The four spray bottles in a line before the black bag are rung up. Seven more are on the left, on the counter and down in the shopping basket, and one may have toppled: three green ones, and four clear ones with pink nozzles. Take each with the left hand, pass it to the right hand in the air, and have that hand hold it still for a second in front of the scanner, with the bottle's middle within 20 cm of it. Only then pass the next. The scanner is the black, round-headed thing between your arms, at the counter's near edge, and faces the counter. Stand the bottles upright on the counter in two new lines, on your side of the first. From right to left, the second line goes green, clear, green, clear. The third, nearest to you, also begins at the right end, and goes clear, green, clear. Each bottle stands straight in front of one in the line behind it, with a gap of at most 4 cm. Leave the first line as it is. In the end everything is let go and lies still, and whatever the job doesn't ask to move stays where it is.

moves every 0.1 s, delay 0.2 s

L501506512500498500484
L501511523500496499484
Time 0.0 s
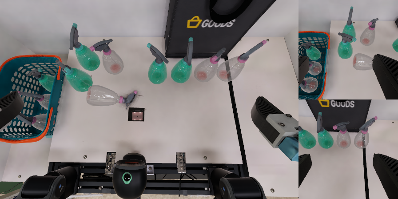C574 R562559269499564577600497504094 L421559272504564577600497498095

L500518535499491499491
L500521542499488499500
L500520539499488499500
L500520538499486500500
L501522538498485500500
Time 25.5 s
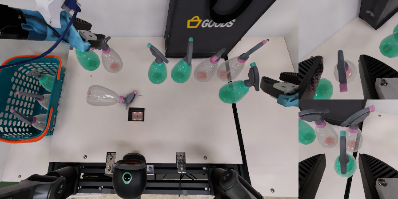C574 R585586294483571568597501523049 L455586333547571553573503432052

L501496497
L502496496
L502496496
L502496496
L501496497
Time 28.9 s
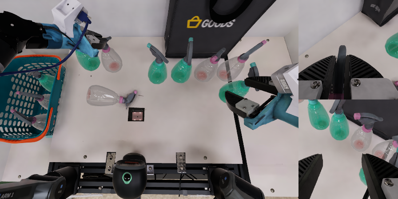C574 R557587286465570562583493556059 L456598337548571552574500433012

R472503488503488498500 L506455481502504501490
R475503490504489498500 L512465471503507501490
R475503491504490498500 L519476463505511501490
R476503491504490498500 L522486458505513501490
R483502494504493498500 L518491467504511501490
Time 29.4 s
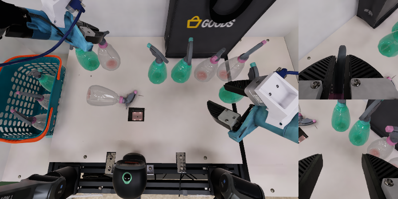C574 R544588281455570556570489570059 L458587332549572550570502429012

R484502493504493498500 L518491468505510501490
R482502492504491498500 L519490465506511500490
R479503491504490498500 L521490461507512500490
R477503491504489498500 L522489461507513500490
R477503491505489499500 L522488461508513500490
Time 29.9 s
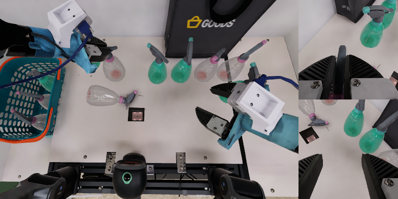C574 R535588277448569551560486579059 L465588318554572543557506418012

R478503491505490499500 L521489462508512500490
R478503491505490499500 L520490462507512500490
R478502491505490499500 L520491461507512500490
R479503491505490499500 L519491462507512499490
R479503491505490499500 L519492461507512499490
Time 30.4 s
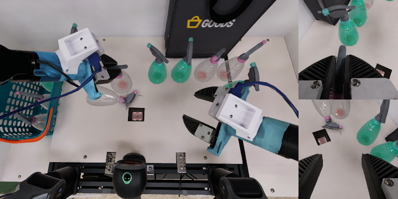C574 R525589273441568544546483587059 L474588301560571537540513409012

R478503491505489499500 L518493461507512499490
R479503492504490500500 L518494461507512499490
R480504493504490500500 L517494462507512499490
R483505494503492500500 L516494466506511499490
R485504495503493500500 L513493471505509498490
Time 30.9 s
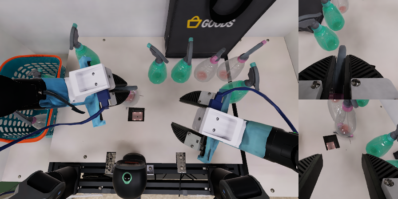C574 R516589269435566538531477592059 L481589285565570529522519404012

R488505497502495499500 L511493477505507498490
R493505499501497499500 L506492486504504498490
R495504500501498500500 L505492488504503498490
R496504500502498500500 L504492489504503498490
R495503500 L505493489504503498490
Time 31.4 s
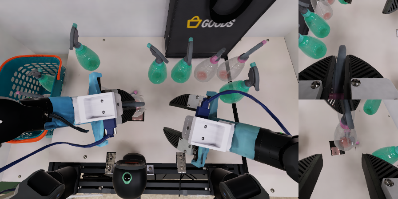C574 R510590266431565533522475594059 L486590274568570524510523403012

R495504500501498500500 L504493490503503498490
R495504500501498499500 L503493491503503498490
R496505500 L503493492503502498490
R496503500501498500500 L503493491503502498490
R497503501 L503493493503502498490
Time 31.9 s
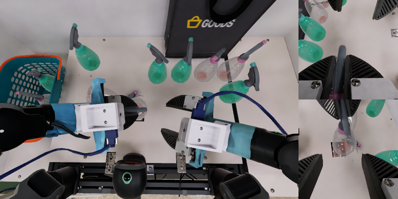C574 R508590265430564531518474595059 L488590270569569521506524403012

R499503502 L501492496503501498490
R499502502 L500492498503500498490
R500502502 L500492499503500498490
R500502502 L500492500
R500502502 L499492500
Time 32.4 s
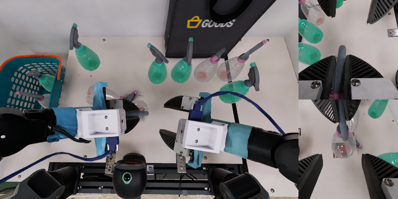C574 R507590265430565530517474595059 L489590268569569520503525403012

R500502501 L499492500
R500502501 L500494500
R500502500 L500496501
L500498501
hold
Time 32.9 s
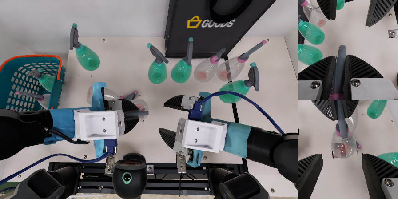C574 R507590265430564531517473595059 L489589268570568522503527404012

hold
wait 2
R486505504501495499500
R473510507501489498500
R475507508502490498500
R475503509503490499500
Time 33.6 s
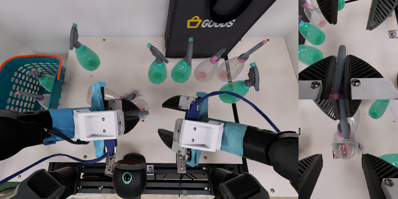C574 R505592265429565528514474596059 L489588268570568522503527404012

R475501509503491500500
R476500509503491500500
R479500509503494500500
R482499508502497501500
R485498507
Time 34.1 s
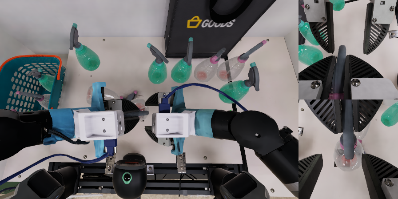C574 R495598268428568518499474597059 L489588268570568522503527404012

R487498506
R490497505
R491496505
R491496505
R490496505
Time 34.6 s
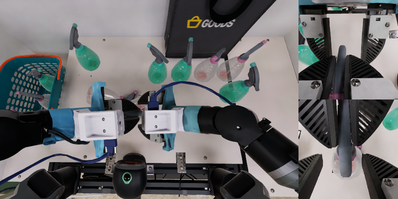C574 R490600269428567516498474597059 L489588268570568522503527404012

R491496505
R493495505
R496494504
R497494503502500501460
R498494503502500501460
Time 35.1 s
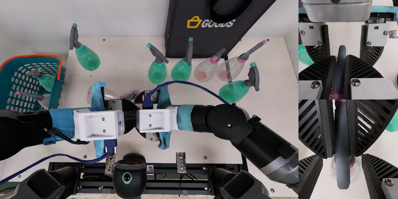C574 R487601270428568516497474596059 L489588268570568522503527404012

R498494503501500501460
R498494501500499501470
R498494501500499501470
R499495500500499501470
R499495499
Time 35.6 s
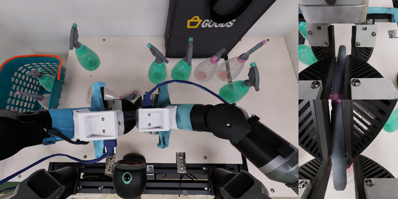C574 R487601271428567517498472596030 L489588268570568522503527404012

R499496499
R499497499
R499497500
R499498500
R499498500
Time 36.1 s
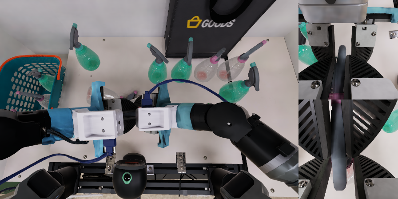C574 R487600271428567517497472596030 L489588268571567522504528404012

L500502499
hold
L500502499
L500502499
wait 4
L500502499499500501533
L500502499499500501533
L500501500499499500525
R504506499 L499501501499499500507
R504507498 L499500502
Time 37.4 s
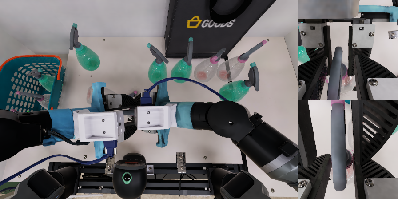C574 R485598272426565517498472596030 L489588268571567522503528404040

R504507498 L499499502
R504506499
R504505499
R503504499
R502502499 L494494498
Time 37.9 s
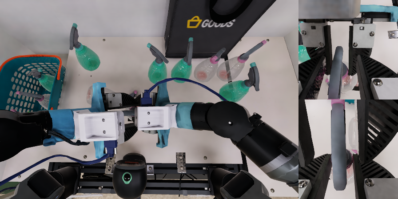C574 R486599271427566517498473596030 L489588268570568522503527404044

L488488496
L481481489500502500500
L477474483501504500500
L473469486503502500500
L470467491504499500500
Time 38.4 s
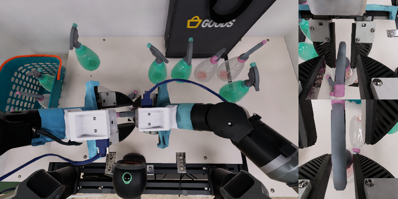C574 R486599271427567517497473596030 L485585267570568521504526403044

L473471495504497499500
L473480506502491499500
L472488516499486499500
L473494526498483499506
L475498531497482498506
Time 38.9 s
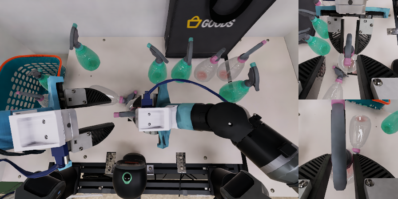C574 R486599271427567517497473596030 L474575267569567528511528405044

L484500522498488499500
L484502526498488499500
L482502532498486499500
L485501527499488499500
R509501504499505500490 L483502530498487498500
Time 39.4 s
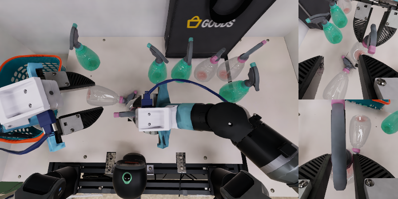C574 R486599271427567517497473596030 L465575277563567538531523408050

R519501507498510501490 L481503533498486498500
R518502507498510500490 L484502529498488499500
R525503511497514501490 L483502531499487498500
R532503516496517501490 L480502534498485498500
R529503516497516502490 L482501529499488499500
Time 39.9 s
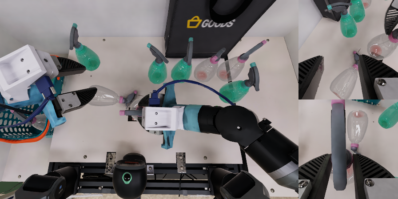C574 R491599272428567520504475597030 L459577289557568546547518414050

R531503517497517502490 L481502531499487498500
R534503517497519502490 L479503533499486498500
R529502515497517502490 L482502528499488498500
R531502516497517502490 L480502531499487498500
R535502517496519502490 L478502533499486498500
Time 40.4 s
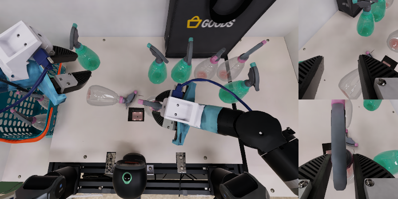C574 R503600277433567532525480595030 L451579301550569552562513423050

R530502515497516501490 L481502529499487499500
R532503514496517502490 L479503531499487499500
R535505514496518502490 L477503534499486498500
R530505512496516502490 L480502529500488498500
R531504511496516502490 L479503531499487498500
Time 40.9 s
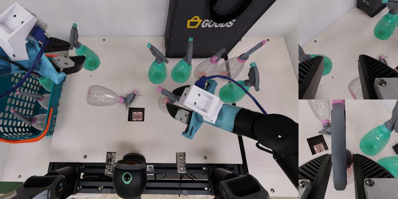C574 R516601283440567545547484587030 L444581313542570557575508435050

R534504512496517502490 L477503533499486498500
R530504511497515502490 L480502529500487498500
R532505511496516502490 L479502530500487498500
R536505512496519502490 L478502531500487498500
R530504510496516502490 L481500525500489499500
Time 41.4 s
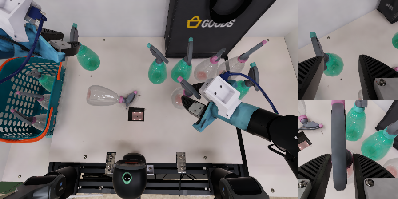C574 R529602288450567554566489575030 L436584325534571562586503449050

R532505511496517502490 L482500523500490499500
R536506514497518502490 L484500521501491499500
R532506513497516502490 L487499518501492499500
R531506513498515502490 L491498511502495500500
R529508512497514502490 L495497506
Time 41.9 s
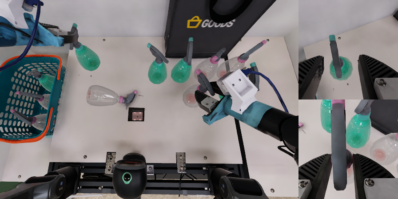C574 R542603291461569561581494559030 L430586334527572564592500462050

R528507512497513501490 L497496504
R524507511498512501490 L497496503
R517504509499509501490 L497496502
R515503509499508501490 L497496502
R514503508499507501490 L498496502
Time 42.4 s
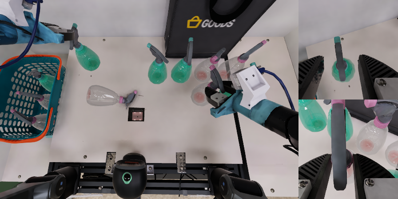C574 R551605294469570564589498546030 L429587336525572565593499464050

R515503508499507500490 L499497501
R515503509499506500490 L499498501
R515502509500506500490 L500498500
R514501509500506500490
R512500509500506500490
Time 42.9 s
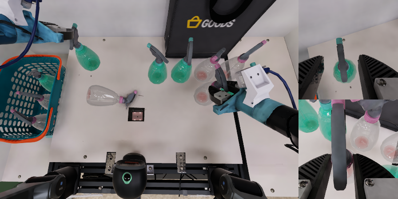C574 R554606295472571564592500540030 L428586336524571566594500465050

R509499508500505500490
R508499507501504500490
R507499507
R506499506
R505499506
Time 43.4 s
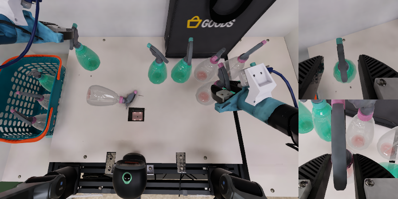C574 R557606296475572565593501536030 L428586336524571566594500465050

R505500506
R504499505
R503499504
R501498503
hold
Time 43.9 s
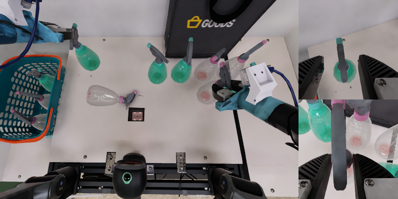C574 R558607297476571566594500534030 L428586336524571566594500465050

hold
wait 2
R499504499 L501513503
R499508499 L502525506499500499500
R500510498 L502533508
R499513496 L503538508498500498500
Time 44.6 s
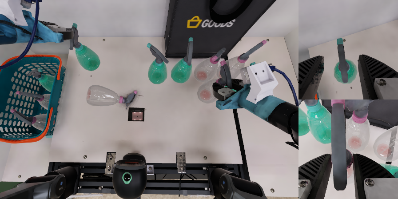C574 R558606298476571567594500534030 L428587337524570567594501465050

R499513496 L503535507497500498500
R499512496 L503530505
R499509496 L503521503
R499507496 L502514501
R499506496 L502511500
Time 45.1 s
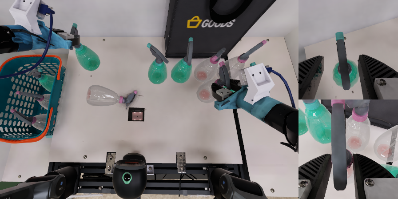C574 R558608298476570567594499534030 L428596340524571567594501465050

R499506496 L502510500
R499506496498499500520 L502510500498500499460
R499505496498500500520 L502510500498500499460
R499503497499500500517 L502509499498500499465
R499503498 L502506499499500499484
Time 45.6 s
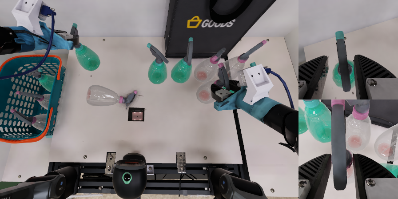C574 R558609298476570567594499534039 L428598340524571567594500465027

R499502498 L501505499499500500489
R500500499 L501505499499500500489
L501504499499500500489
L501504499
L501504499
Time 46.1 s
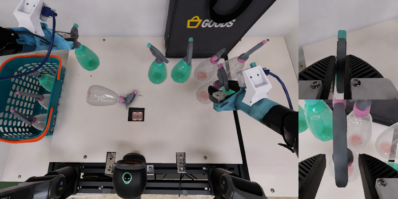C574 R558610297476571566594500534049 L428598340524570567594500466012

R500488498503499500500 L497491501498499500490
R500477495506499501500 L493479504498497499490
R503462493509500503500 L502461494499501500490
R504453493511501504500 L510443484502505502490
R503447494513500505500 L519448474504510503490
R501446494513499505500 L527459469506513503490
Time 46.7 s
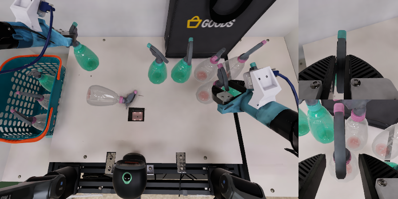C574 R560604295476567570595499532049 L428595340525573564594498466012

R499447493513498505500 L530471467506514504490
R497458494511498503500 L524481474505512503490
R485474492507493500500 L525482474505512502490
R473486489505488498500 L526480471506513502490
R466492487503484496500 L531478467506515502490
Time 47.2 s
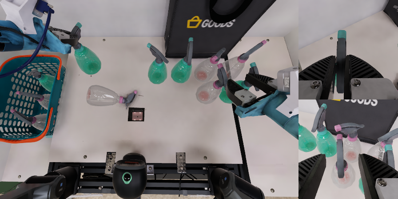C574 R561587293474555579595500531049 L438586329532572561587503451012

R462496485502482495510 L533478466507516502490
R461500483502481495510 L533479466507516502490
R464502483501482495506 L532480467507516502490
R464504482501482494500 L532481467507516502490
R464505481501481494500 L533481466507516502490
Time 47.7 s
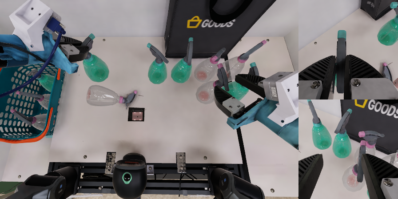C574 R549585288462554575587493549058 L450583316541571557575508435012

R466505481501482494500 L531482467506516501490
R467505481501482494500 L531484466506516501490
R468504480501482495500 L530486464506516501490
R470504481501482495500 L529488464506516501490
R470504480501482495500 L527491463505516501490
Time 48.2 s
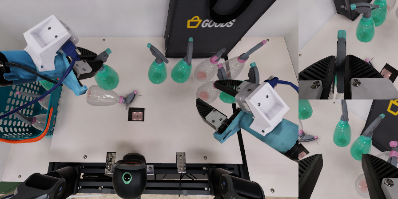C574 R536587282449556565572486568059 L463581304551570550559514421012

R469504479501481495500 L526494462505516501490
R471504480501482495500 L524496463505516501490
R471504481501482495500 L524497463505516500490
R471504482501482495500 L524498463505516500490
R473502484502483495500 L524497465505516500490
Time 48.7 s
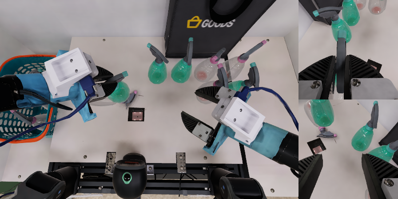C574 R524588274439559552553481583059 L473584289559570540540518410012

R476500487503484496500 L522496467505515499490
R478500490502486496500 L520495472506513499490
R481499492502488497500 L517494476505511498490
R484499494502490497500 L515492482505509498490
R490498498502493498500 L510490489505505497490
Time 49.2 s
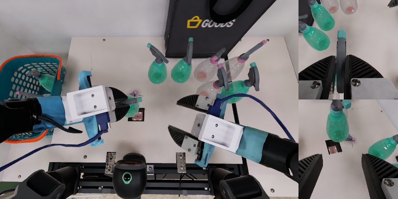C574 R514590267432562538531478592059 L482588275564572527519520404012

R491498499502494498500 L508489491505504497490
R492497499502495499500 L507489492505504497490
R492497498502495499500 L507488493505504497490
R493497499502496499500 L507488493504504497490
R493497499502496499500 L506488494504503497490
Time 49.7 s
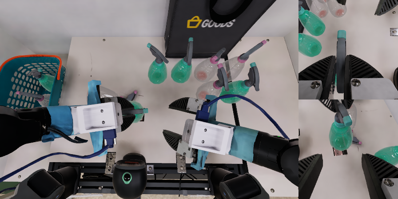C574 R510591264430564532522477595059 L486590269566572522510521403012

R493497500501496499500 L506488494504503497490
R493497500501496499500 L506489494504503497490
R494498501501497500500 L505488496504502497490
R496498501 L504487498504501497490
R498497502 L502486500504501497490
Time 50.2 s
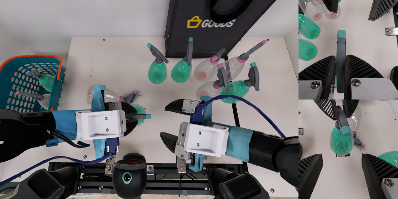C574 R508591263429565529517476596059 L488591266567572519505521402012

R498497502 L501486501504500497490
R498497502 L501486501504500497490
R498497502 L501486502503500497490
R498497501 L501488502503500498490
R498497501 L501491502
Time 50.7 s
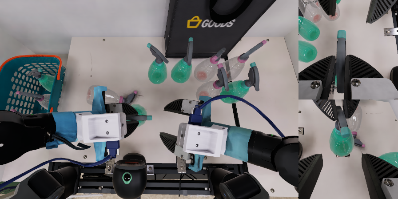C574 R507591263429565529516475596059 L488590265568571519504523403012

R498497501 L501494501
R499498500 L500498501
hold
hold
hold
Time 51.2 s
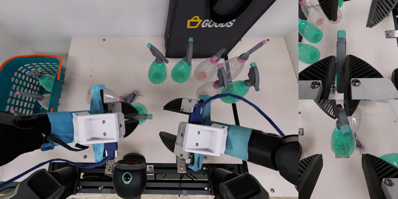C574 R507591263429564529516475595059 L489588266569570521505525403012

R487504502500495499500
R475508505499491499500
R468510508500488499500
R468509509500488499500
R479506506500492500500
R481504505501494500500
R482504504501496500500
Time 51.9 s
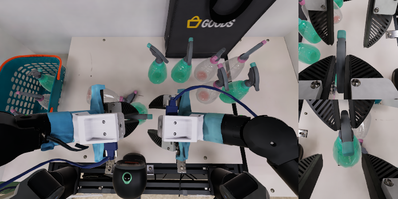C574 R497595266427567517502478597059 L489588266569570521505525403012

R483504504501496500500
R485504504
R487503504
R489503503
R491502503
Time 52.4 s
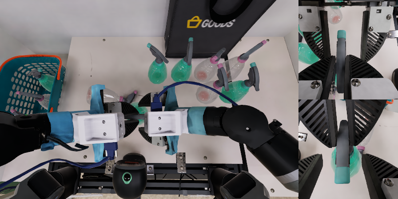C574 R490597267426566513497477597059 L489588266569570521505525403012

R494501502
R494501502
R493501502
R492502502
R495501502
